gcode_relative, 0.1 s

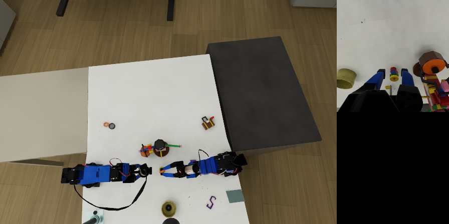R -21 -14 103, -5 100 -6, 100 4 -3, 9. L 0 92 93, -2 -38 -93, 100 -5 1, 31. Camera -25 -43 894, 33 -1 -94, -8 -100 -1

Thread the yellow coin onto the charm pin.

T1 G91 G1 X1.5 Y1.1 Z-0.8 A0.4 B0.0 C-0.3 S0.0
T2 G91 G1 X0.0 Y2.5 Z0.7 A-0.1 B0.0 C-0.2 S30.8
